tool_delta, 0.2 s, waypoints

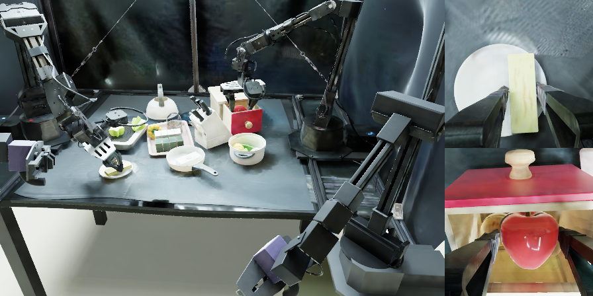R 64 522 1128, -3 100 1, -94 -2 -34, 52. L -306 566 847, 36 87 34, 66 2 -75, 25. Camera 598, 0 51 86, 100 0 0

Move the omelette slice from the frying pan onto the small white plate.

R505495511502501500494 L499499503500499501494
